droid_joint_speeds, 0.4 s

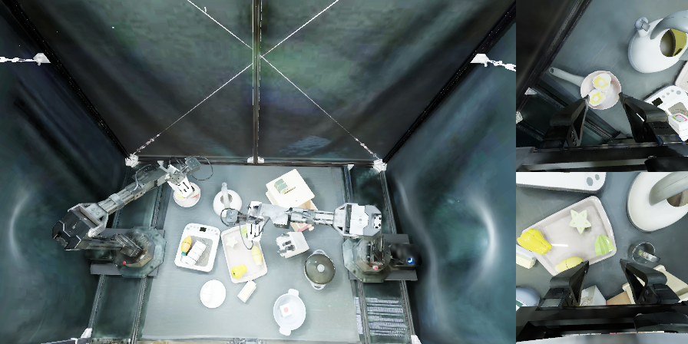R joints -12 21 -1 3 58 -10, 90 8 83, 1 20 -98, 100 -5 0, 60. L joints 55 -12 39 -3 49 13, 252 290 105, 18 -18 -97, -73 -68 -1, 57. Camera -219 -10 1237, 44 0 -90, 2 -100 1

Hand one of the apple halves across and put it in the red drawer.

[0.00, 0.00, 0.00, 0.00, 0.00, 0.00, 0.01, 0.05, 0.01, 0.01, 0.00, -0.01, 0.06, 0.06]
